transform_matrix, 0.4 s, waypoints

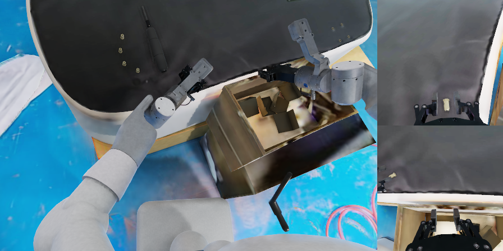R 543 -193 907, 62 24 -75, 40 -92 3, 28. L 592 4 803, 74 -58 -34, -66 -73 -20, 28. Camera 154 193 1486, 33 -19 -92, -8 -98 17
right matrix: 0.680 0.398 0.616 0.543 0.317 -0.917 0.243 -0.193 0.662 0.030 -0.749 0.907; gripper: 0.028
left matrix: 0.134 -0.656 0.742 0.592 -0.372 -0.728 -0.576 0.004 0.919 -0.199 -0.342 0.803; gripper: 0.028

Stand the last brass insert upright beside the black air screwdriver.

right matrix: 0.680 0.399 0.616 0.543 0.317 -0.917 0.243 -0.193 0.661 0.030 -0.750 0.907; gripper: 0.029
left matrix: 0.134 -0.648 0.750 0.597 -0.368 -0.735 -0.569 0.004 0.920 -0.200 -0.337 0.774
